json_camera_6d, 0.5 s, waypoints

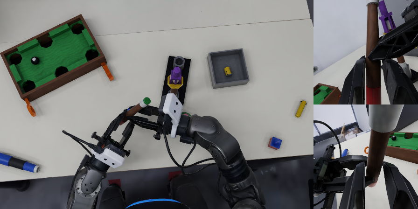R -55 21 810, -97 -22 12, 26 -83 50, 17. L -68 31 815, 52 -85 7, 81 52 27, 21. Camera 946, 0 -26 -96
{"right": {"position": [-0.055, 0.021, 0.810], "rotation": [0.009, -0.511, -0.860, 0.255, -0.830, 0.496], "gripper": 0.017}, "left": {"position": [-0.068, 0.031, 0.815], "rotation": [0.264, 0.081, -0.961, 0.813, 0.518, 0.267], "gripper": 0.021}}

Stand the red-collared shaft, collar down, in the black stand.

{"right": {"position": [-0.055, 0.022, 0.810], "rotation": [0.012, -0.516, -0.856, 0.254, -0.827, 0.502], "gripper": 0.000}, "left": {"position": [-0.066, 0.032, 0.816], "rotation": [0.265, 0.087, -0.960, 0.811, 0.519, 0.271], "gripper": 0.036}}
